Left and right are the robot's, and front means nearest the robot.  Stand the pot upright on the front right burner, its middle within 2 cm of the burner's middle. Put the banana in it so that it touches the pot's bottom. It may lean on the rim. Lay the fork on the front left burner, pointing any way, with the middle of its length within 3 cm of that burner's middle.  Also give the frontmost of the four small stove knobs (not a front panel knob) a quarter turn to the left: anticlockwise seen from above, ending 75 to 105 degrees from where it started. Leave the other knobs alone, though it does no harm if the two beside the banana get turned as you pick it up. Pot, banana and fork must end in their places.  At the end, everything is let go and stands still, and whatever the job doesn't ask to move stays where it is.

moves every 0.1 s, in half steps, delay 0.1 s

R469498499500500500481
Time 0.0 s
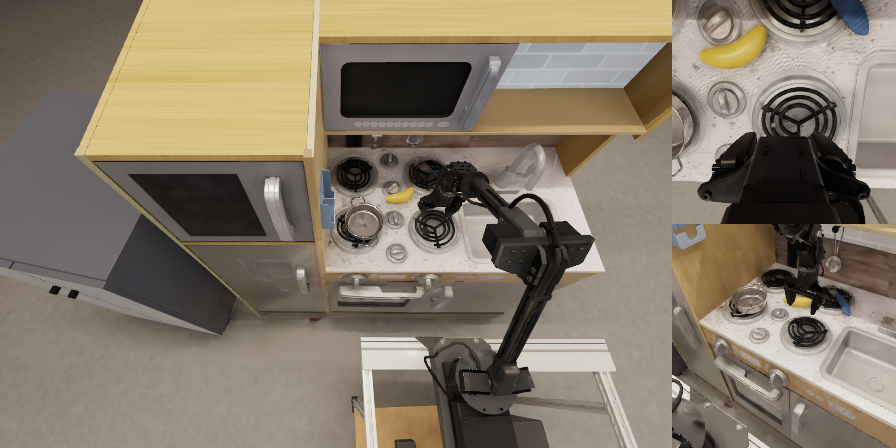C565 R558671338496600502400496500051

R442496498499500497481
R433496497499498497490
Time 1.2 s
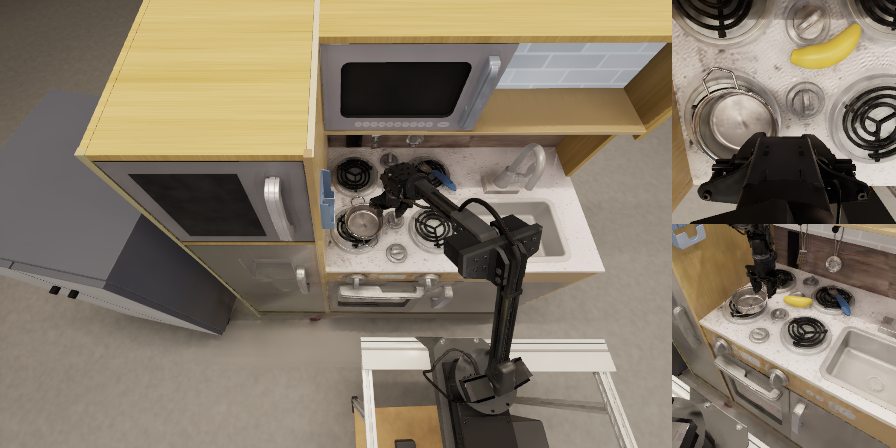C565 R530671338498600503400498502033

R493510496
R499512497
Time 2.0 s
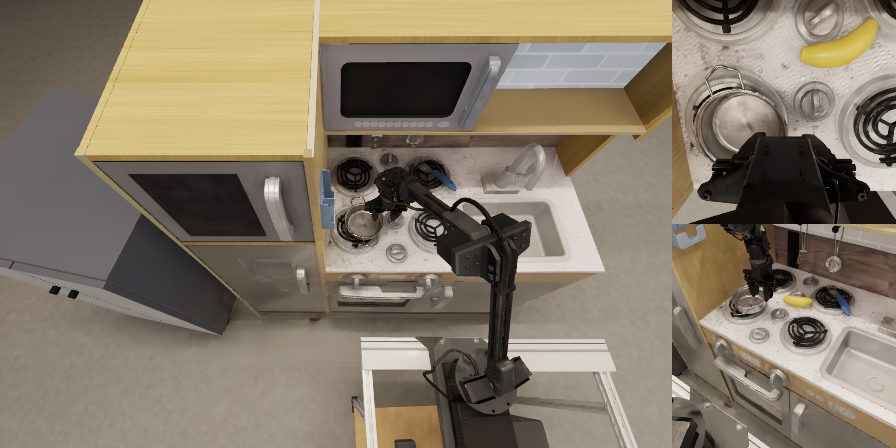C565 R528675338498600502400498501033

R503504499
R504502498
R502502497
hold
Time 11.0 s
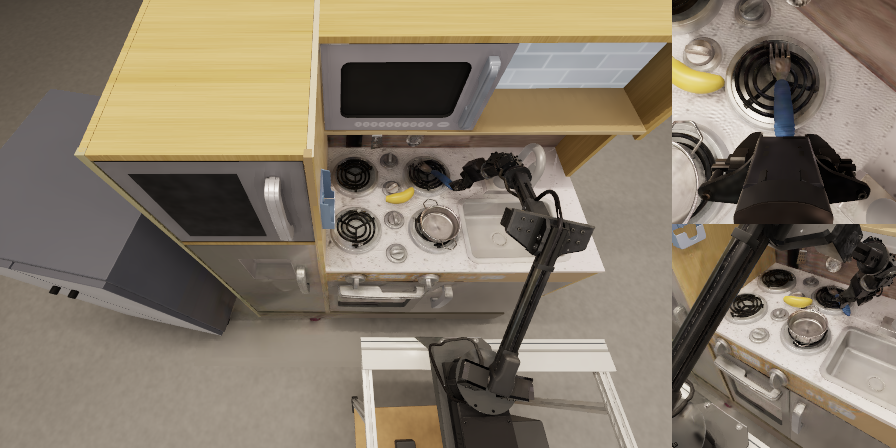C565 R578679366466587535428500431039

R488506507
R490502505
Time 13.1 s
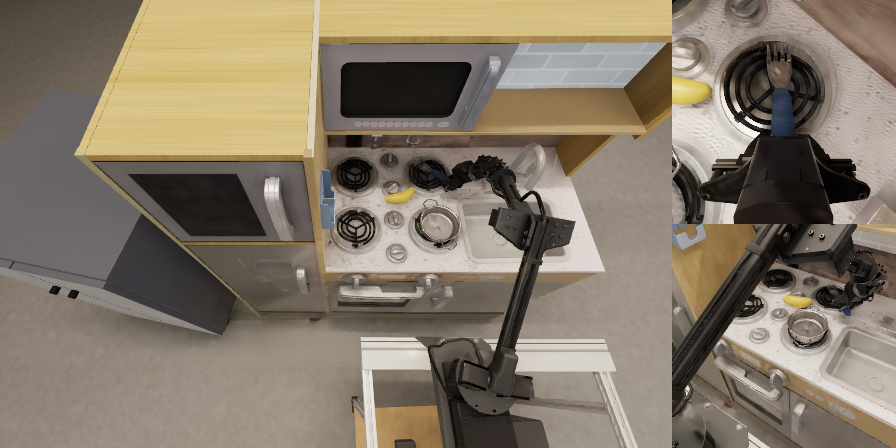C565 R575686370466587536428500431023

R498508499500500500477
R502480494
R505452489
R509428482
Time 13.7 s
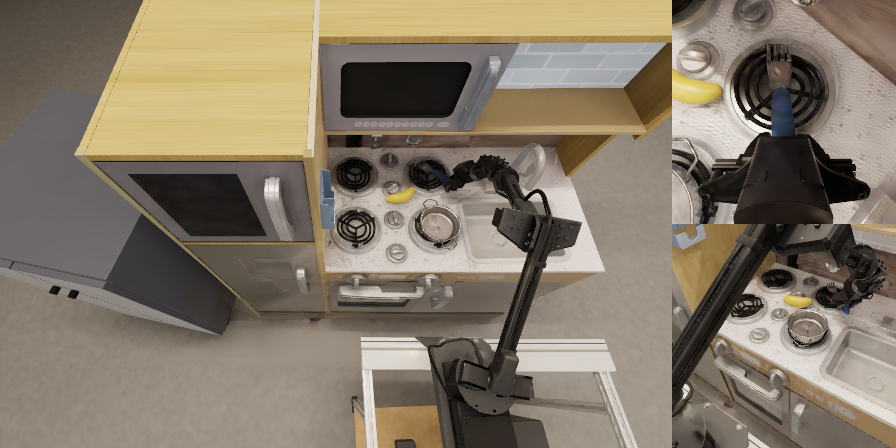C565 R574681367465587536428499431023

R509460497
R509482497
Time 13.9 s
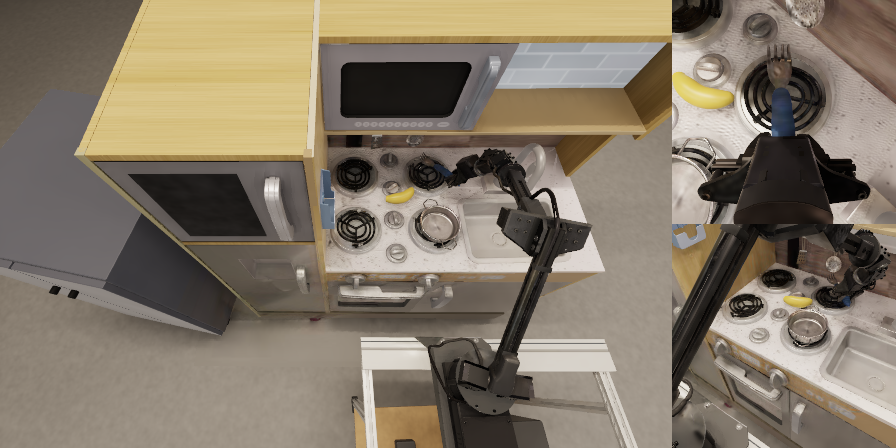C565 R573676367465586537428500431023

R509488494
R509488497
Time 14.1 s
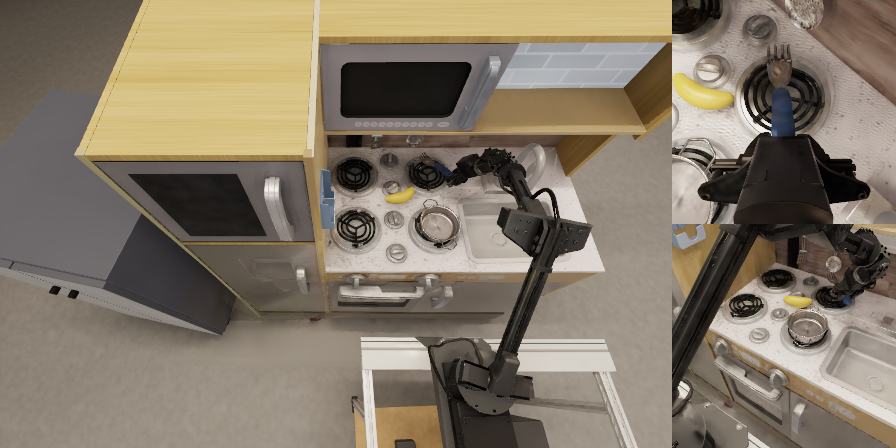C565 R573675367465586537428500431023

R508488495
R508490498
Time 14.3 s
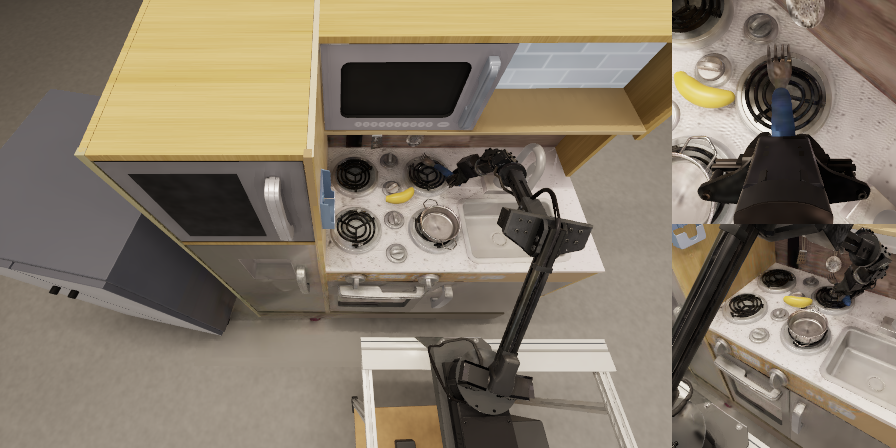C565 R574675367465586537428500431023

R506492499
hold
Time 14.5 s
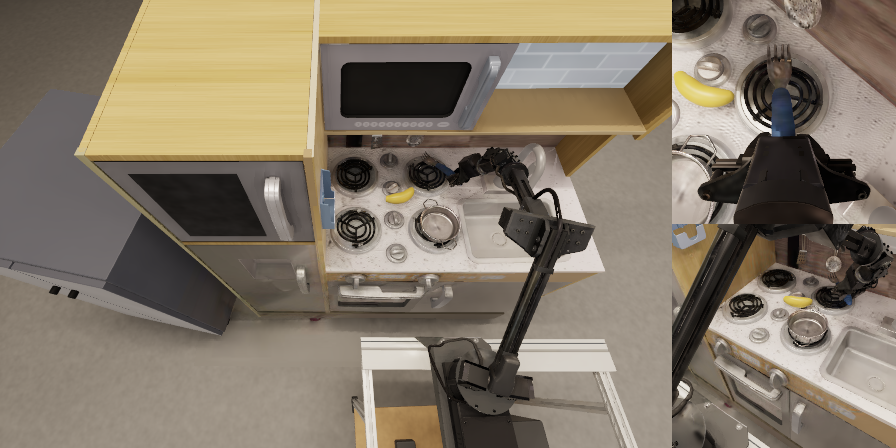C565 R574674367465586537428501431023

hold
hold
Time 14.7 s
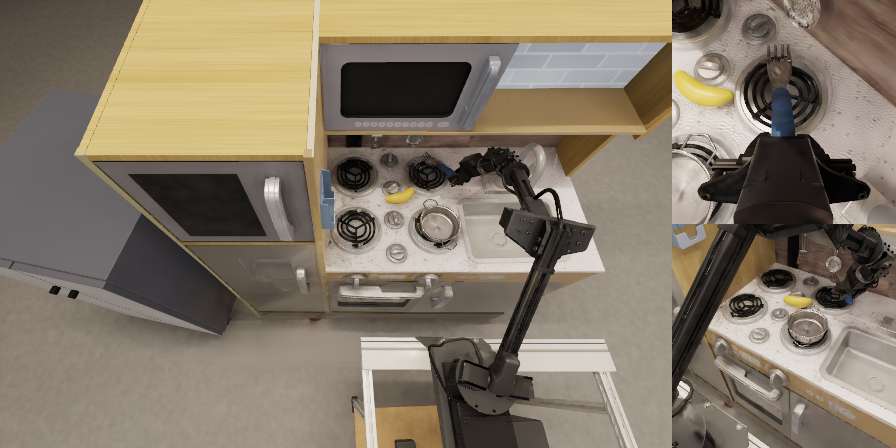C565 R575674367465586537428501431023

hold
R472500489498492499490
R444500476498484499490
R431498475499480497490
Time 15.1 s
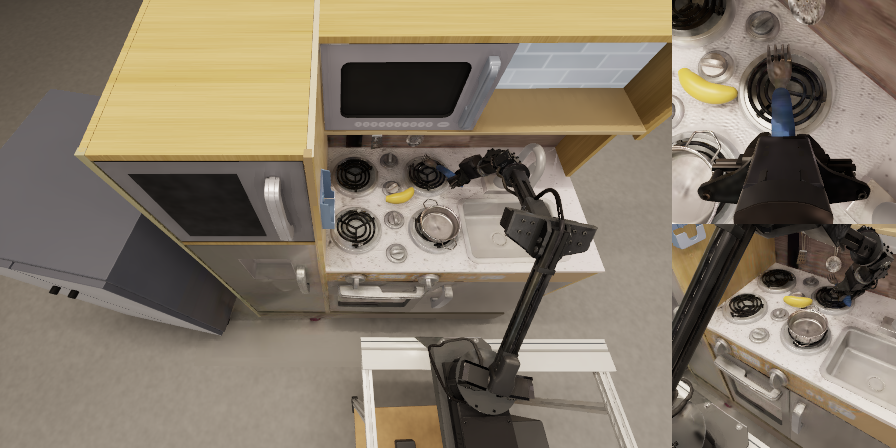C565 R574675364465587534429499430023

R422494474500478496490
R420494473502476497490
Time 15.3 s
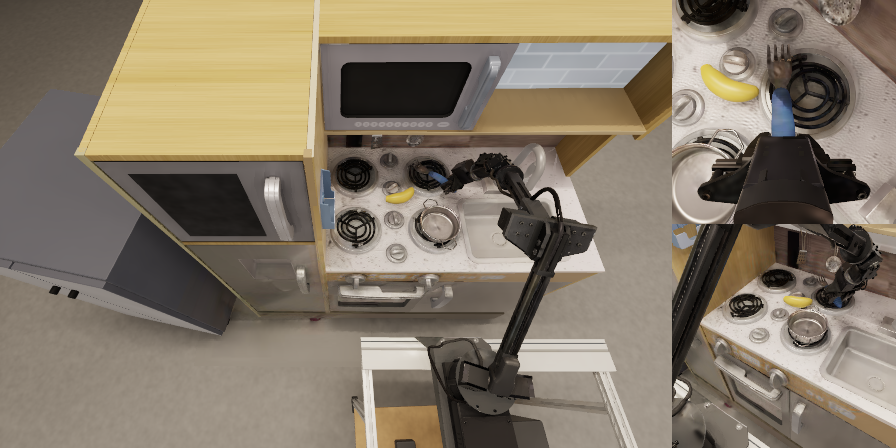C565 R568675361463588530433497426023

R421496468502474497490
R442496479503482499490
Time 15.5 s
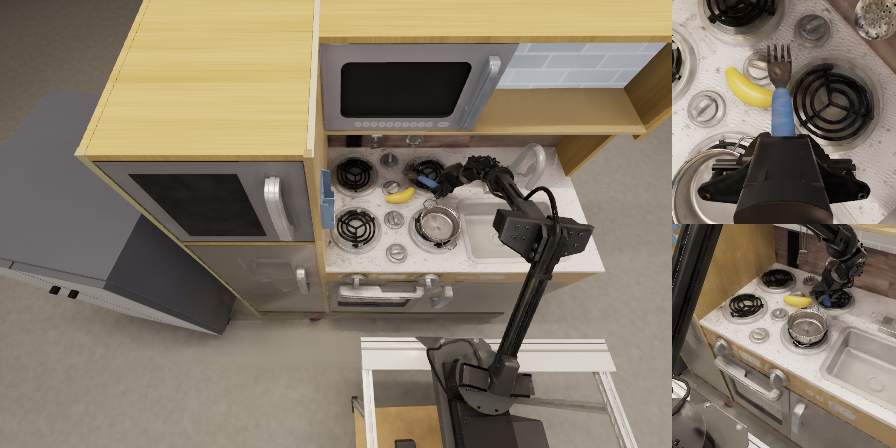C565 R561675357462588527439498421023

R442496479503482499490
R435496472504478498490
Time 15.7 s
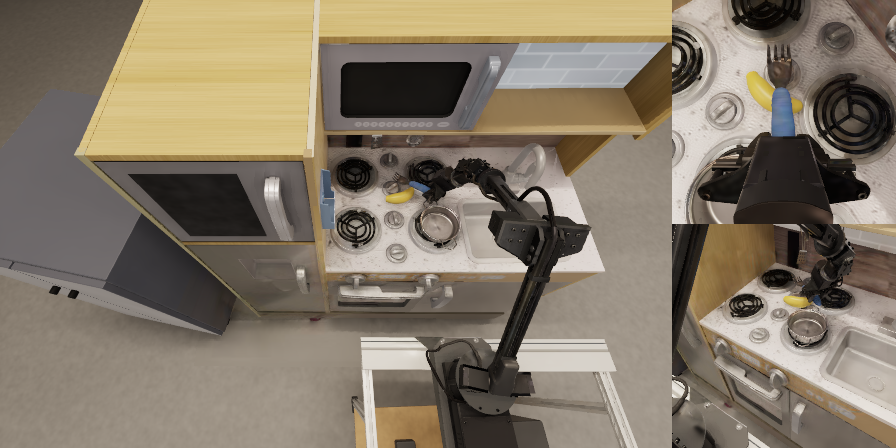C565 R556675354461589524444498417023

R425498466501476498490
R440496478502482501490
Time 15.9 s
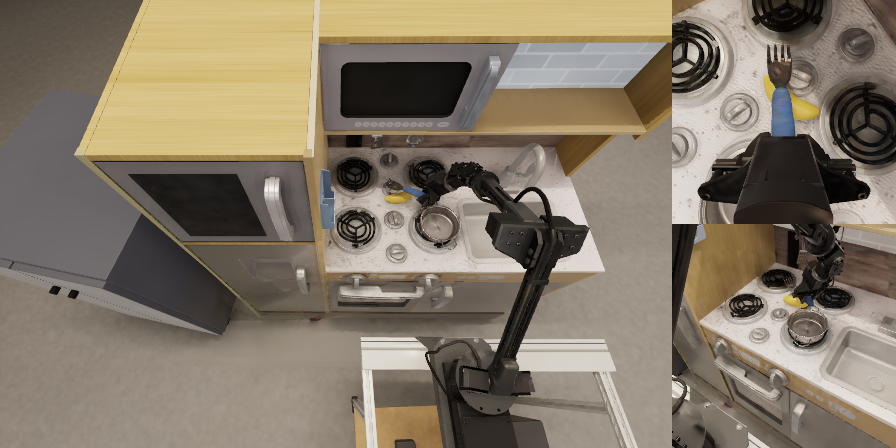C565 R551675351460589521450499413023

R440496478503482502490
R433498471504480500490
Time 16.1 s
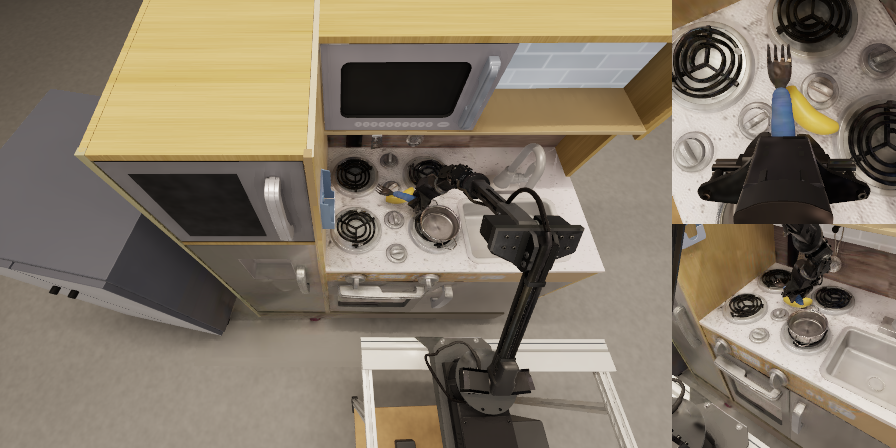C565 R546675348459589518456498410023

R426498464502476501490
R441498477502482501490
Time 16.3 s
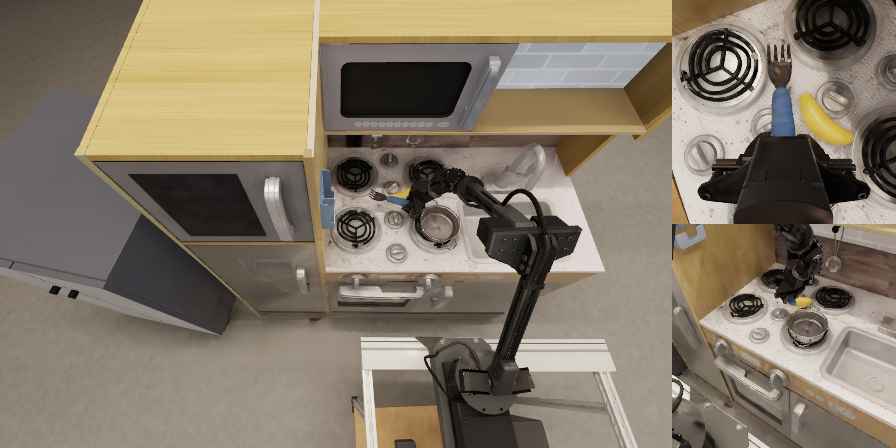C565 R541675345458589516461498408023

R441500474503484502490
R433504467503482502490
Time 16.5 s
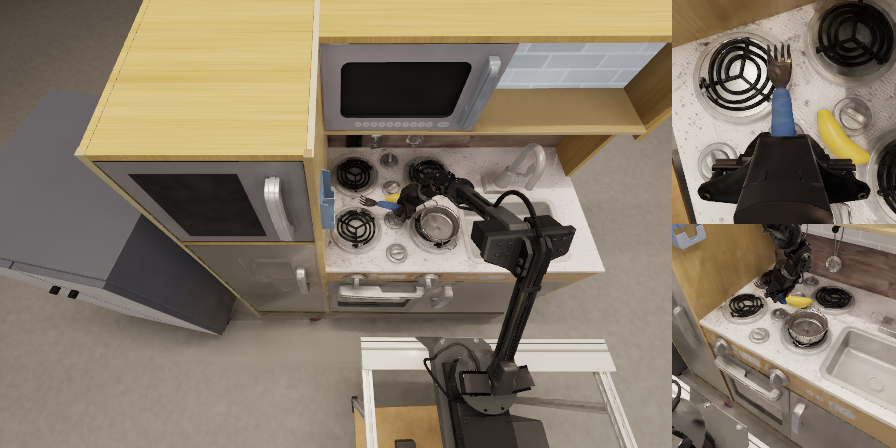C565 R536675342457589514467498406023

R427504465502480501490
R441502474502484501490
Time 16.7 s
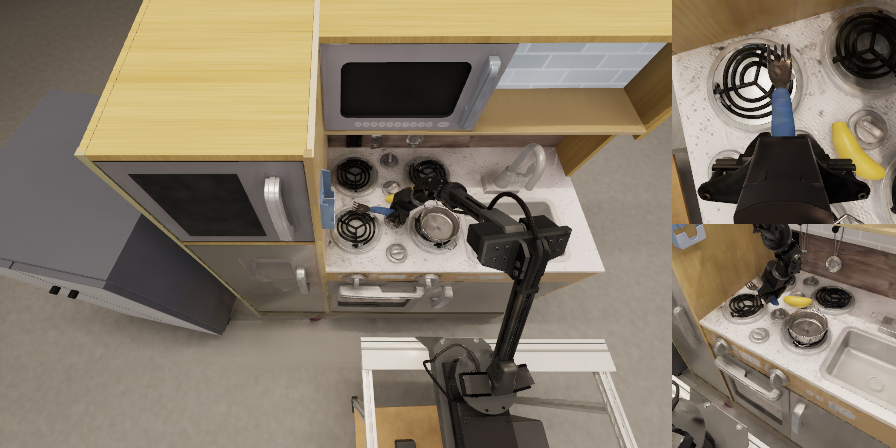C565 R531676339456589511472498404023

R457514482502484504490
R468526487502484504490
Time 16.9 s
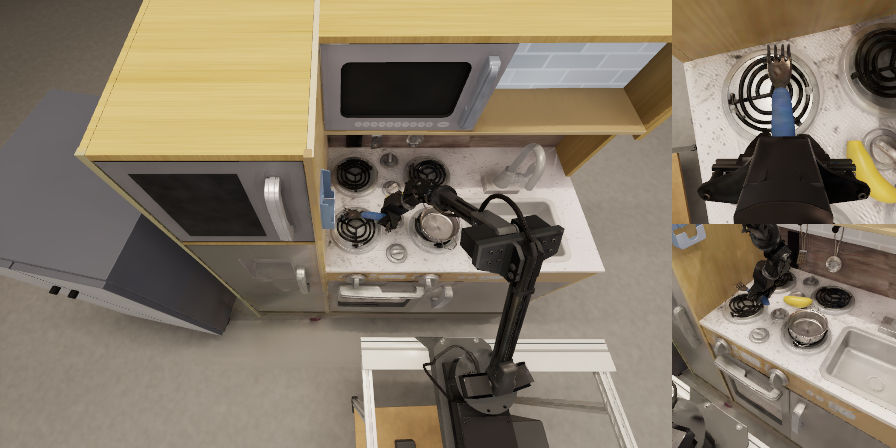C565 R526676337455589509478499403023

R475530487502488501490
R480532487500490500490
